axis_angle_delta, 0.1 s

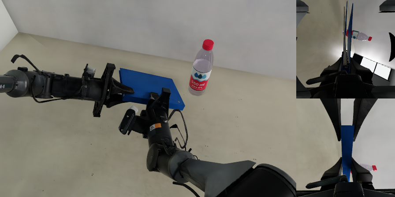R 417 40 136, 89 33 -30, 39 -24 89, 21. L 397 109 163, 40 -82 -41, 42 -24 88, 21. Camera 18 -54 691, 58 16 -80, 26 -97 0

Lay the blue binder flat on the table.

right position: 0.0 0.1 0.1; rotation: -0.51 -0.33 0.79 0.4; gripper: 0.0
left position: 0.2 0.1 -0.2; rotation: 0.87 -0.28 0.40 0.9; gripper: 0.0
